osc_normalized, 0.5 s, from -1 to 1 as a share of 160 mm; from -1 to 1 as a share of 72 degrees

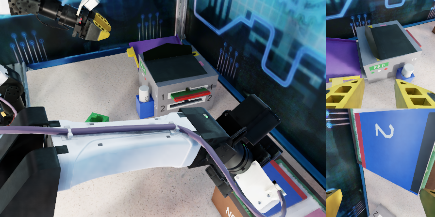R 489 -276 171, 63 8 -77, -77 -1 -64, 90. L 330 267 261, 84 -34 -42, -37 -93 0, 33. Camera 160 -514 658, 32 67 -67, 91 -41 3

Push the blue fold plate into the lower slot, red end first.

[-0.007, 0.020, 0.006, 0.002, 0.002, 0.007, -0.96, 0.000, 0.000, 0.000, 0.000, 0.000, 0.000, 0.26]
